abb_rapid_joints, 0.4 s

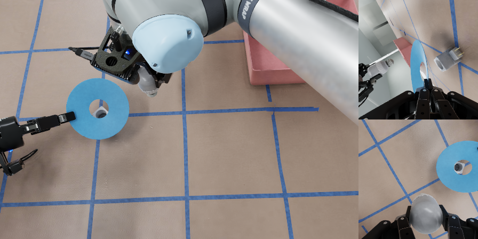R joints 119 -63 76 -103 -91 -124, 535 70 221, 1 1 -100, 46 89 1, 50. L joints -52 -109 -133 -67 21 -108, 502 281 107, 40 -87 -29, 36 43 -83, 2. Camera 179 -15 798, 40 3 -91, -2 -100 -4
T_ROB_R: MoveAbsJ [118.7,-63.4,75.6,-103.1,-90.7,-123.9], vmax, fine, tool0;
T_ROB_R: g_MoveTo 49.6;
T_ROB_L: MoveAbsJ [-51.8,-109.4,-133.2,-66.7,20.6,-107.8], vmax, fine, tool0;
T_ROB_L: g_MoveTo 2.3;

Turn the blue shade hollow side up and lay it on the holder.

T_ROB_R: g_MoveTo 9.0;
T_ROB_L: MoveAbsJ [-50.4,-112.7,-142.9,-35.5,18.9,-158.6], vmax, fine, tool0;
T_ROB_L: g_MoveTo 0.4;
